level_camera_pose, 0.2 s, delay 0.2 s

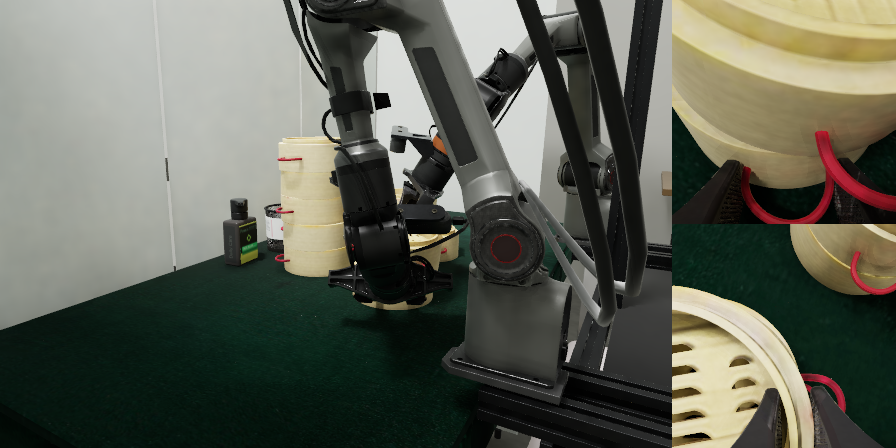R 107 176 805, -48 86 18, 13 -14 98, 14. L 81 257 683, 13 56 82, 99 -1 -15, 43. Camera 289, 0 22 98, 100 0 0
R527544451452586518513486598014 L520564421513556582599499485043

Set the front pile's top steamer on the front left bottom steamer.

R524546454455588516513488598000 L520565420513557581599500485000
